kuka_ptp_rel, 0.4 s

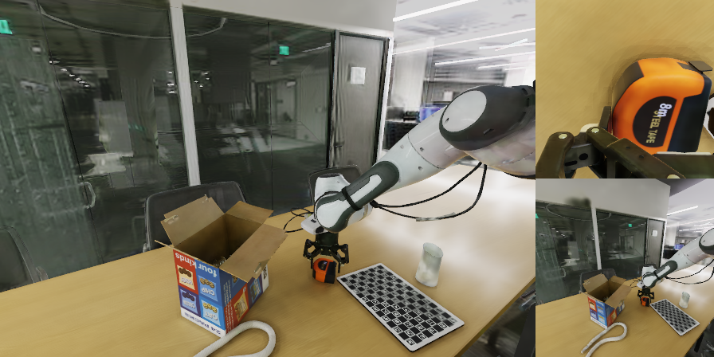R joints -27 65 27 -81 -37 137 -125, 694 -49 28, 0 1 -100, -65 -76 0, 88. Camera 62 431 608, 88 -38 -30, -40 -91 -3

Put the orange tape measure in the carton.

PTP_REL {A1 -0.37, A2 0.12, A3 0.34, A4 0.04, A5 0.08, A6 -0.04, A7 -0.13}
GRIP(87.8)
